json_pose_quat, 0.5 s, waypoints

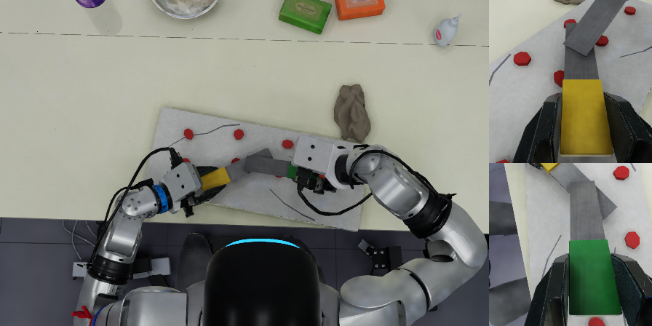R 228 -76 101, 13 60 -79, 96 -26 -4, 31. L 222 74 54, 37 -83 -42, -91 -42 2, 31. Camera 76 23 921, 20 0 -98, 0 -100 0
{"right": {"position": [0.228, -0.076, 0.101], "rotation": [0.213, -0.757, -0.568, -0.245], "gripper": 0.031}, "left": {"position": [0.222, 0.074, 0.054], "rotation": [0.297, 0.715, -0.448, 0.447], "gripper": 0.031}}

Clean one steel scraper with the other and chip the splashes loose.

{"right": {"position": [0.245, -0.115, 0.092], "rotation": [0.210, -0.758, -0.569, -0.239], "gripper": 0.000}, "left": {"rotation": [0.296, 0.715, -0.447, 0.447], "gripper": 0.000}}
